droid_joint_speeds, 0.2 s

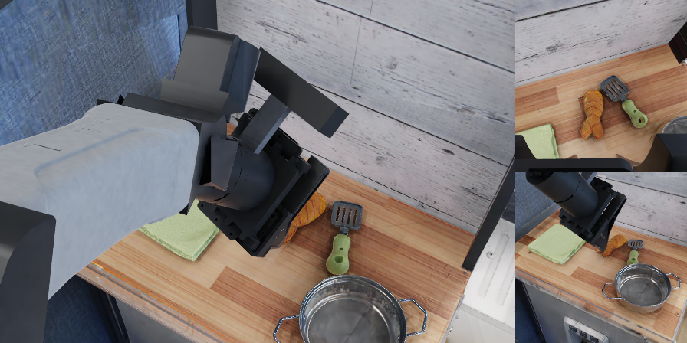R joints 14 80 43 -20 19 26, 303 37 55, 57 -19 -80, -30 -95 1, 43. Camera 0 -141 605, 52 31 -79, 52 -86 0

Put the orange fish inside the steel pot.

[0.02, 0.01, 0.03, -0.02, 0.03, 0.01, 0.43]
